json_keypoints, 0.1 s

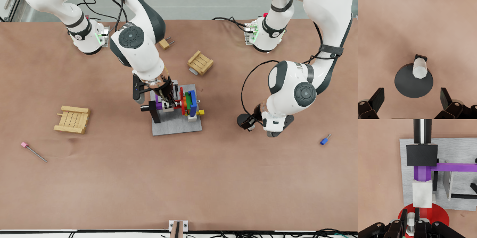R 494 -10 215, 9 24 -97, -99 -11 -12, 15. L 522 341 94, -13 -12 -98, 65 -76 0, 89. Camera 827 30 932, -34 -2 -94, 0 100 -2
{"right": {"points": [483.4, -38.7, 331.3, 511.8, -7.6, 217.6, 477.0, -11.6, 213.3]}, "left": {"points": [538.1, 355.3, 212.4, 557.7, 299.8, 94.5, 486.8, 382.4, 94.1]}}

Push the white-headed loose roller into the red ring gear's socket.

{"right": {"points": [484.3, -42.5, 331.5, 505.1, -13.2, 216.6, 485.3, -15.4, 214.2]}, "left": {"points": [538.1, 355.3, 212.2, 557.5, 300.2, 94.2, 487.0, 382.3, 93.9]}}
